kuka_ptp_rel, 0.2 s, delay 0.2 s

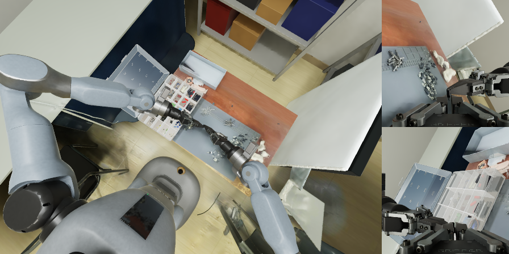R joints -6 33 -53 102 108 -22 -16, 443 12 153, 21 91 -36, 46 -42 -78, 4. L joints 151 33 -81 -102 -120 7 29, 435 25 147, 22 -91 -36, -45 -42 78, 6. Camera 297 -17 896, 14 11 -98, 58 -82 -1

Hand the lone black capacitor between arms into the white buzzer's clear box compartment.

R: GRIP(16.5)
L: GRIP(0.0)
